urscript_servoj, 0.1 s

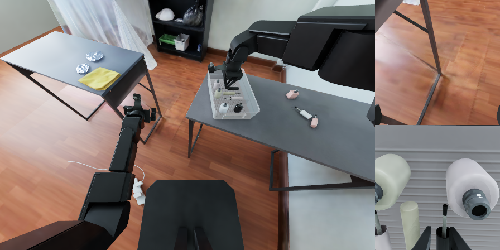R joints -82 19 102 -44 -66 62 57, 673 -166 38, -2 -1 -100, 100 0 -2, 15. L joints 6 -8 -1 86 1 1 -34, 610 259 -72, 85 7 -52, 1 -99 -13, 99. Torso joints 120. Base. Camera 218 25 439, 50 0 -87, 0 -100 1
servoj([-1.4225, 0.3293, 1.7871, -0.7593, -1.1603, 1.0738, 1.0034]) # right
rq_move(217) # right
servoj([0.1014, -0.1363, -0.0181, 1.5070, 0.0103, 0.0117, -0.5858]) # left
rq_move(3) # left
set_torso([0.120])
set_base([0.000, 0.000, 0.0000])

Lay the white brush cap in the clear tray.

servoj([-1.4859, 0.4234, 1.7871, -0.8446, -1.2477, 1.0321, 1.0877]) # right
rq_move(213) # right
set_base([0.000, 0.000, 0.0004])
